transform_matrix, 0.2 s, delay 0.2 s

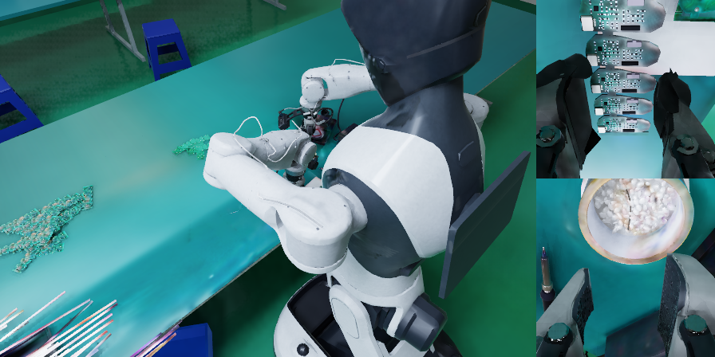R 476 -257 106, 0 0 -100, 77 -64 0, 40. L 321 -32 55, 1 -1 -100, -99 -14 -1, 34. Camera -174 501 999, 50 -42 -76, -65 -76 0
right matrix: 0.641 0.767 -0.005 0.476 0.767 -0.641 -0.002 -0.257 -0.004 -0.002 -1.000 0.106; gripper: 0.040
left matrix: 0.143 -0.990 0.009 0.321 -0.990 -0.143 -0.006 -0.032 0.007 -0.008 -1.000 0.055; gripper: 0.034

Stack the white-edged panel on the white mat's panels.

right matrix: 0.640 0.768 -0.006 0.476 0.768 -0.640 -0.003 -0.257 -0.006 -0.002 -1.000 0.106
left matrix: 0.127 -0.992 0.004 0.296 -0.992 -0.127 -0.001 -0.093 0.002 -0.004 -1.000 0.050; gripper: 0.023
